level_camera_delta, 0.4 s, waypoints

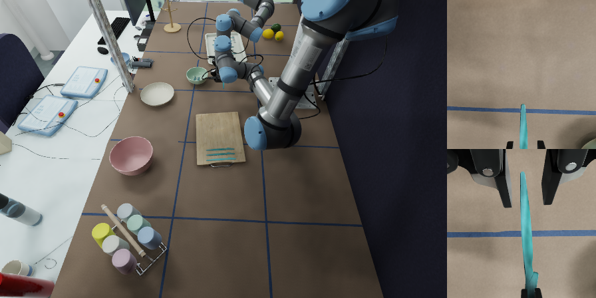R -1 901 1181, 0 100 1, -100 0 4, 10. L -2 867 1076, 0 93 37, -100 0 1, 27. Camera 994, 0 82 57, 100 0 0

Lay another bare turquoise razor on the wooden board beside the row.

R500500499500500500490 L501536520500499500499
